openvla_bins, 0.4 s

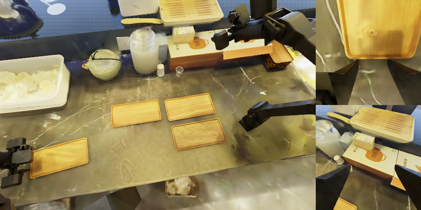R 267 -294 633, -38 -31 87, 86 -48 20, 86. L -576 257 671, 1 42 91, 26 87 -41, 56. Camera 732, 0 -42 -91

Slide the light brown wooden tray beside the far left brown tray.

128 128 128 128 128 128 254 147 124 130 128 129 130 166
